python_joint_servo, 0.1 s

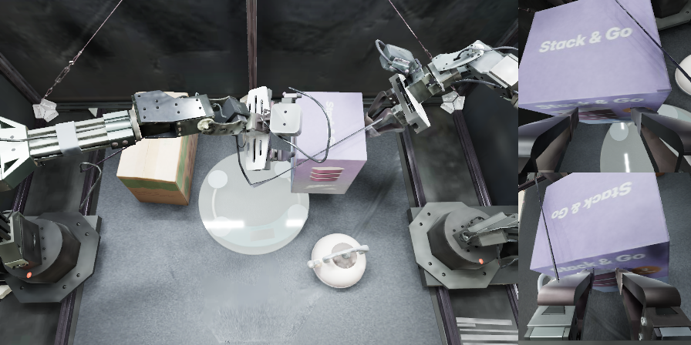R joints -68 -19 32 50 76 -67, 191 -225 251, -18 73 -66, 93 -8 -35, 22. L joints 19 12 0 -4 32 29, 178 -73 242, 19 -68 -71, -95 7 -31, 53. Camera -171 8 851, 41 -2 -91, -3 -100 1
right.servo_j([-1.192, -0.335, 0.561, 0.871, 1.325, -1.167])
right.gripper.move(0.022)
left.servo_j([0.333, 0.207, -0.009, -0.063, 0.566, 0.512])
left.gripper.move(0.053)

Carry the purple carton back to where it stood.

right.servo_j([-1.297, -0.328, 0.570, 0.880, 1.405, -1.261])
left.servo_j([0.328, 0.295, -0.164, -0.106, 0.566, 0.549])
